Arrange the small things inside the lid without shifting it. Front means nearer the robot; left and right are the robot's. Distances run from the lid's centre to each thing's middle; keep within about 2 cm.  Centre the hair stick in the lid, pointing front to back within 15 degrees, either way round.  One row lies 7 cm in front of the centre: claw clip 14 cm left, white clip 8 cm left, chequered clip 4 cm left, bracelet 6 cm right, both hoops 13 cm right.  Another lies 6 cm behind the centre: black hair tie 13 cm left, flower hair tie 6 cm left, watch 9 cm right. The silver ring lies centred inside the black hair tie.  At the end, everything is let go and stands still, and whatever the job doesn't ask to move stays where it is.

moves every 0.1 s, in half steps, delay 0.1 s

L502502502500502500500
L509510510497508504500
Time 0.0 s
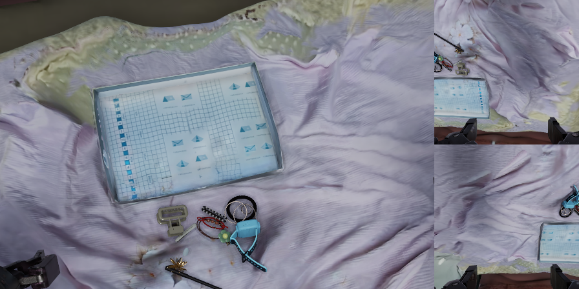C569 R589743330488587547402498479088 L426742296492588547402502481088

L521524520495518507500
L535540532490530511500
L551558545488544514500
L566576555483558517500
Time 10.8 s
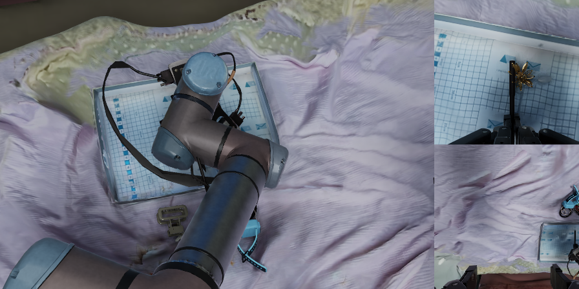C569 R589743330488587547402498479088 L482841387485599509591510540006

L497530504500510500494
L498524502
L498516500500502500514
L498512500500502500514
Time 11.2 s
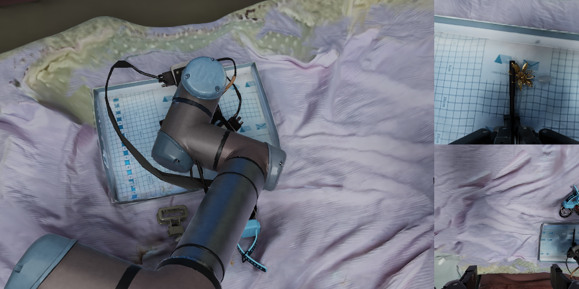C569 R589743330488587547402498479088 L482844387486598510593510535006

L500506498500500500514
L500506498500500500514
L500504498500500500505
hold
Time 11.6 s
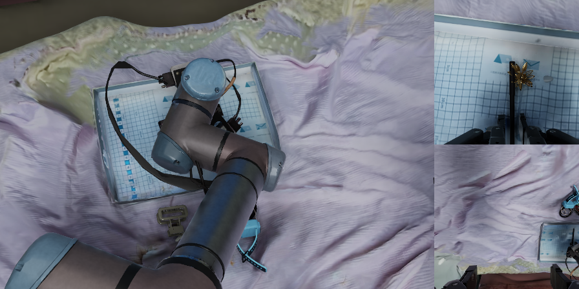C569 R589743330488587547402498479088 L482845388486598510593510535020

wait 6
L502488500
L502478498
L513464482498484498518
L524446467496468497518
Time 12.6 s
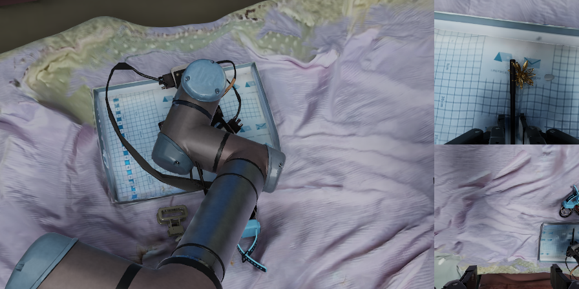C569 R589743330488587547402498479088 L482845387486599510593510535020

L523452469498470498518
L518464477498476498518
L510476485500486498505
L505486493500492500500
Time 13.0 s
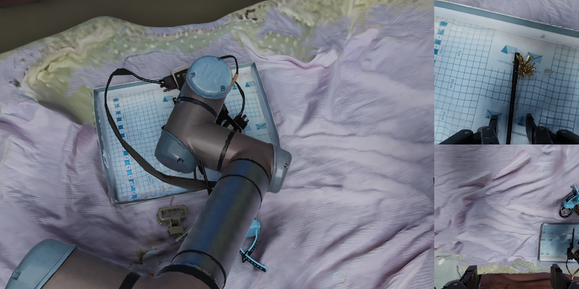C569 R589743330488587547402498479088 L484841384486599507589510545038

L503490496
L502492498
L500494500
L500494502
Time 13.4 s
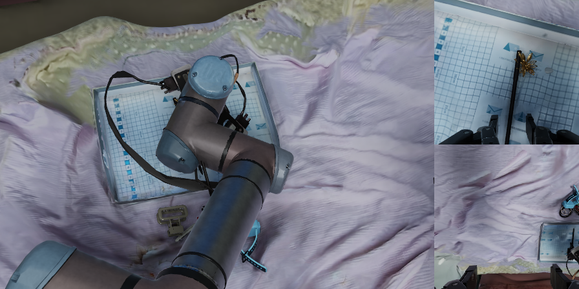C569 R589743330488587547402498479088 L484840383485599506587510547038

L500496502
hold
hold
hold
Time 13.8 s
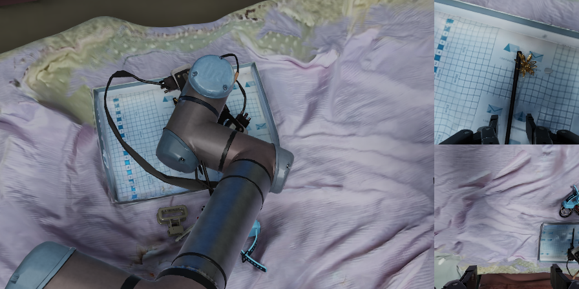C569 R589743330488587547402498479088 L484839383485599506587510548038

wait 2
L502502498500498498500
L510500491500494498500
L520500479499484496500
L530498462497474493500
L546496445497464491500
L556494430495454491500
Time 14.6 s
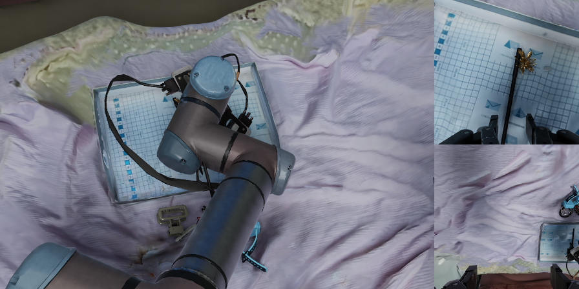C569 R589743330488587547402498479088 L486839382486599506586509551038

L564492415493446491500
L570492404493440491500
L572490394491434490500
L573490386491430492500
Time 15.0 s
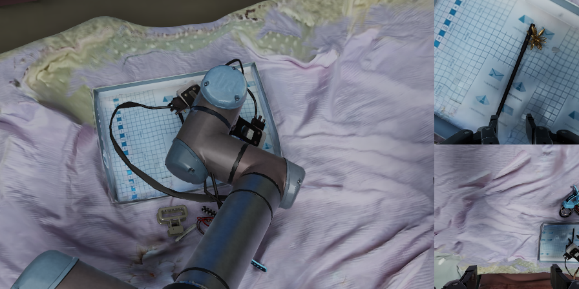C569 R589743330488587547402498479088 L494837372490599502572506569038

L572488382489426492500
L570488380489426494500
L566488381487426496500
L559490384486430498500
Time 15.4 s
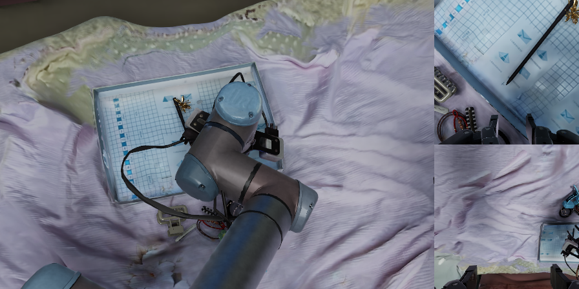C569 R589743330488587547402498479088 L503836359494600495549507587038

L553490389488434500500
L545492398488440502500
L539492411489448502500
L530494428491458503500
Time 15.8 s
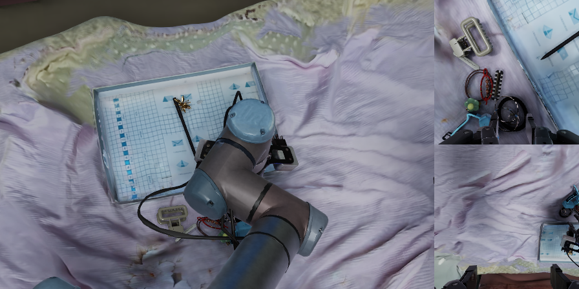C569 R589743330488587547402498479088 L510834346497599489523511597038

L521496447493468503500
L512498463496480501500
L506500477496488501500
L502502486498494500500
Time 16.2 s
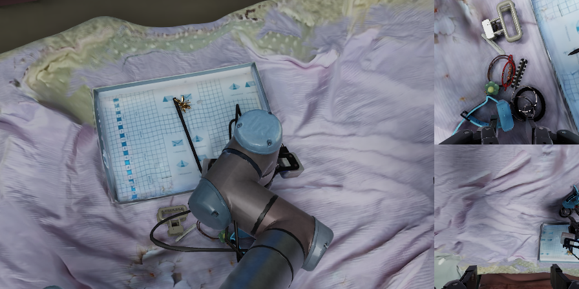C569 R589743330488587547402498479088 L513834339498599486509514599038

L501502492
L501502494
L501502496
hold
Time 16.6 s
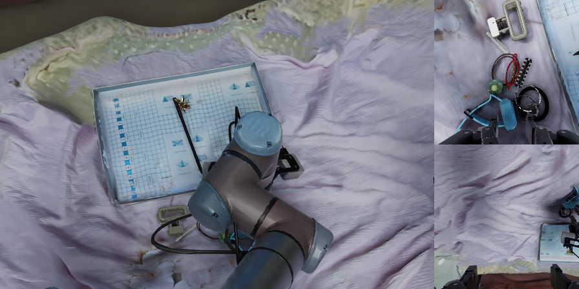C569 R589743330488587547402498479088 L513834338498599485507515599038

hold
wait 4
L498512498498488500500
L497522495496474499500
L497534493496468499500
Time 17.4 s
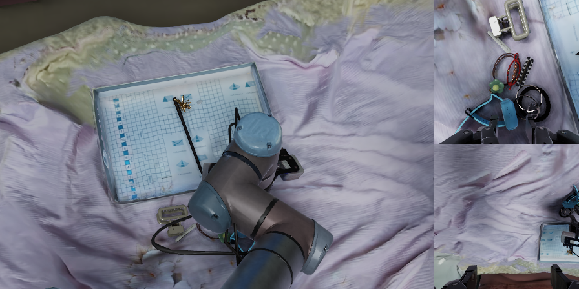C569 R589743330488587547402498479088 L513834337499599485506515599038

L495544491496466499500
L495548491496468499500
L496550489496470499500
L496552489496472499500
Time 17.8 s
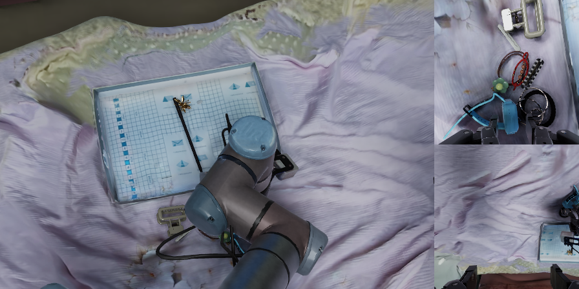C569 R589743330488587547402498479088 L513838336501599484492516598038

L495540491496478499500
L497534493498486500500
L497528495498492500500
L499522496
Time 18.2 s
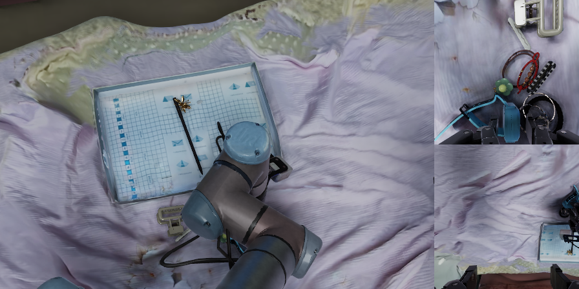C569 R589743330488587547402498479088 L512843335503598483483518597038

L498516498
L498512498500498500462
L498508500500498500462
L498506500500500500462
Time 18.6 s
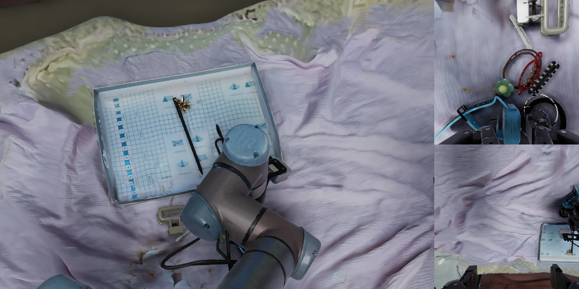C569 R589743330488587547402498479088 L512845335503598483482518597038

L498506500
L498504500500500500476
L498504500500500500479
L498504500500500500479
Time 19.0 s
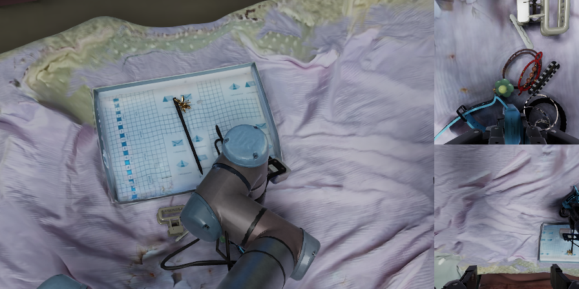C569 R589743330488587547402498479088 L512845335504598483482518597021

L498504500500500500479
L498504500
L498504498
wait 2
L498496500
L498490502
L496468510
L495446519500504502490
L494426552504518501490
L495416580508530501490
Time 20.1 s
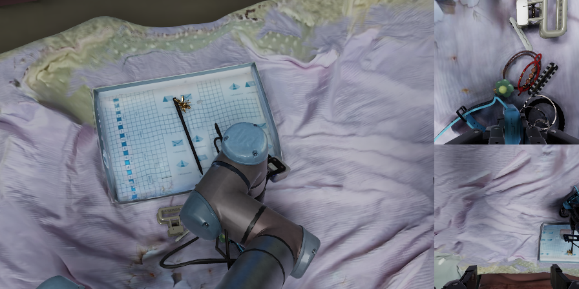C569 R589743330488587547402498479088 L512843336503598482482518597021

L494432572508528501490
L497452556506522501490
L497472534504514501490
L499486518502508500490
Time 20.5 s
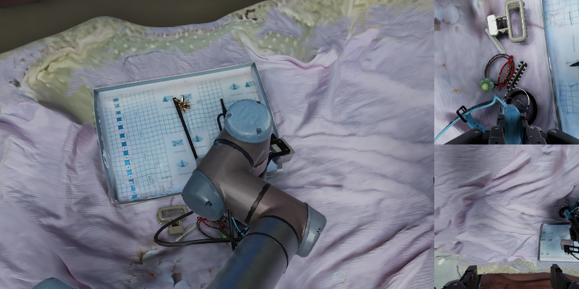C569 R589743330488587547402498479088 L512834344501599485493515599021

L498492510
L499496504
hold
hold
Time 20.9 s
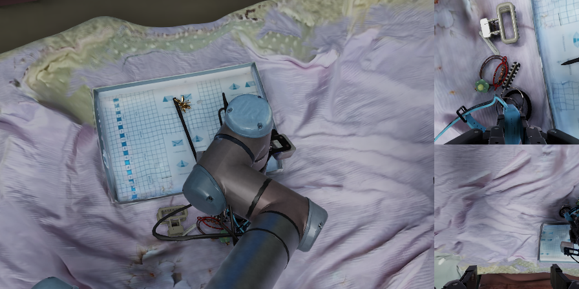C569 R589743330488587547402498479088 L511833345501599486495514599021

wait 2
L502500511
L506498537502508498490
L509496581504518499490
L514494628509530497490
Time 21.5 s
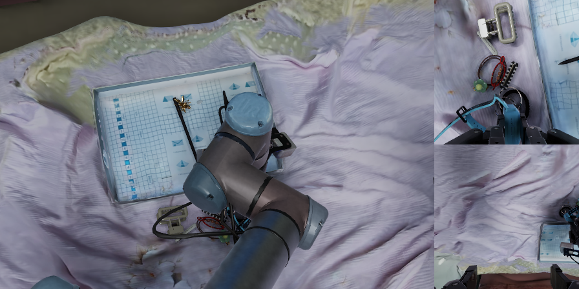C569 R589743330488587547402498479088 L511833346501599486496514599021

L512494672512542498490
L509494708514552498490
L501498731516558501490
L489502739516562501490
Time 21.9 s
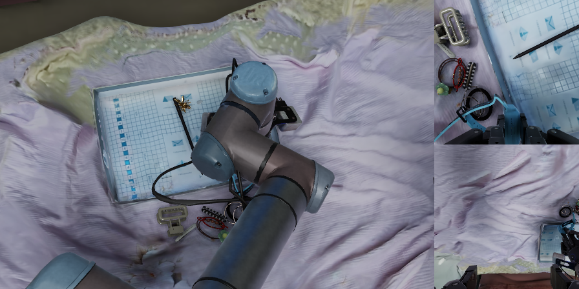C569 R589743330488587547402498479088 L513832362500599490509510599021

L478506736516564503490
L469510718515562505490
L463512691513556506490
L462512656511548506490
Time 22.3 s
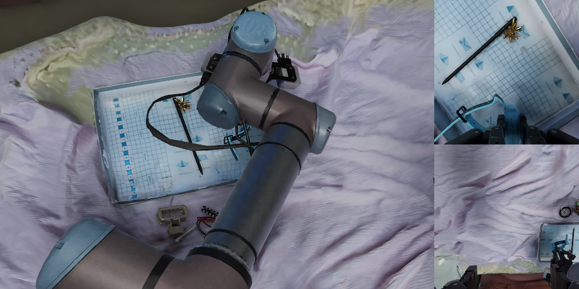C569 R589743330488587547402498479088 L511832394498600498538503593021

L469512613509534506490
L478508571506522503490
L487506540504512503490
L493504521502506500490
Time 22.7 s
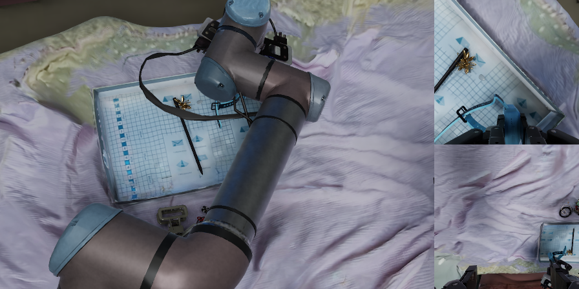C569 R589743330488587547402498479088 L508834410496600502552500585021

L496504510
L499502504
hold
hold
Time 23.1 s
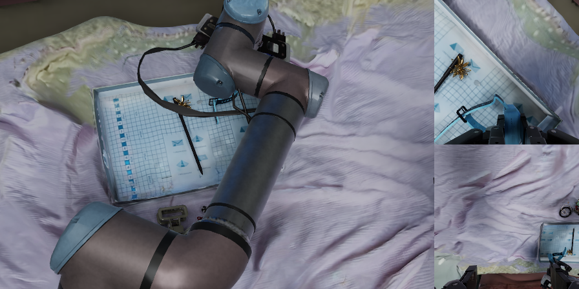C569 R589743330488587547402498479088 L507834412495600503553500584021

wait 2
L500512500502508500490
L500524502504516501490
L498536502506524501490
L498542502506528501490
L498532500506522501490
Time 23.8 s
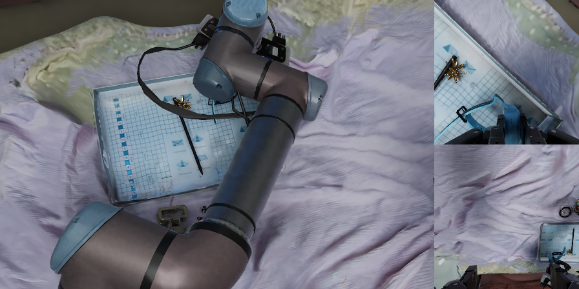C569 R589743330488587547402498479088 L507836412496600505558499581021

L500524500504516501490
L500518500502510500490
L500510500502504500514
L500506498500502500514
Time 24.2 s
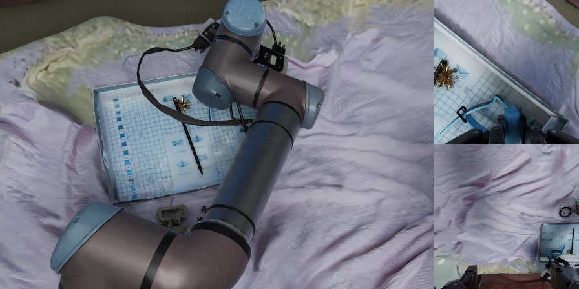C569 R589743330488587547402498479088 L507840412496600507564498577021

L500504498500500502514
L500502498500500502514
L500502498500500502510
hold
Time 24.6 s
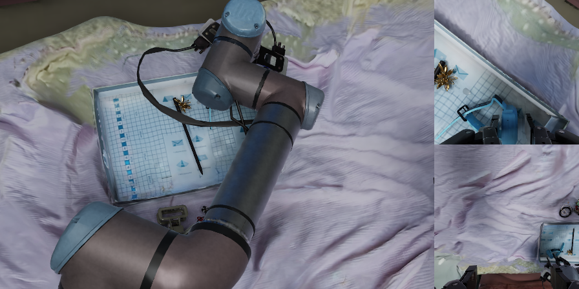C569 R589743330488587547402498479088 L507841412496600507565497576035

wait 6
L500482498
L500464498
L497448479491490503485
L494432463485482506485
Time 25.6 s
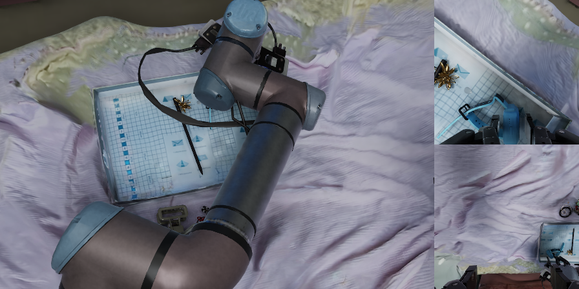C569 R589743330488587547402498479088 L507840412495600506564499576035

L494442465485482504485
L495458471489486504490
L497472483494492501500
L499480492
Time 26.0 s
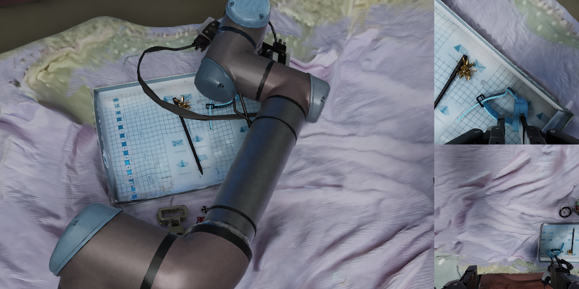C569 R589743330488587547402498479088 L506834408493600500559504580020

L500486498
L502488500
L502490502
L502494502
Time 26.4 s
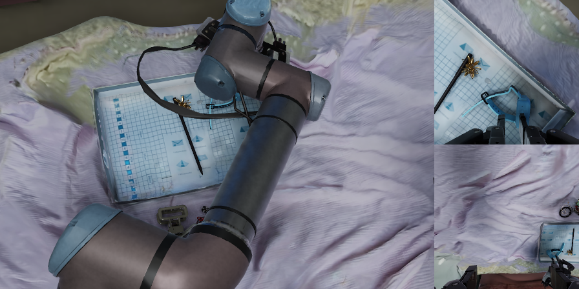C569 R589743330488587547402498479088 L506833407493600499558505581020

L500496502
hold
hold
hold
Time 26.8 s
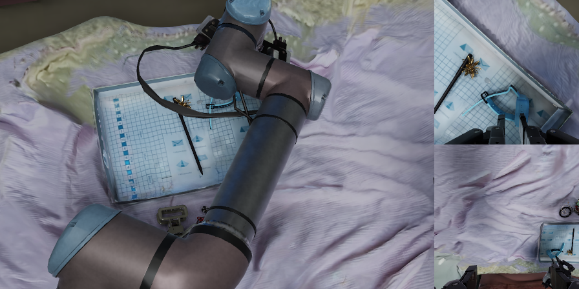C569 R589743330488587547402498479088 L506832407493600499558505581020

hold
L499502494
L498502475498498502500
L495504446496496501500
L490504413494494501500
L483506378493492503500
L475508344491490503500
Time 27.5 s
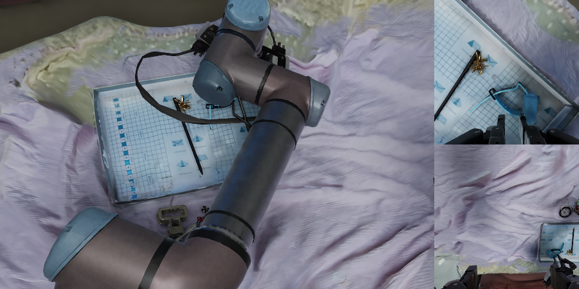C569 R589743330488587547402498479088 L505832402493600498557506582020

L465512314491490503500
L455516292489488504500
L447520279489488504500
L443522280491490505500
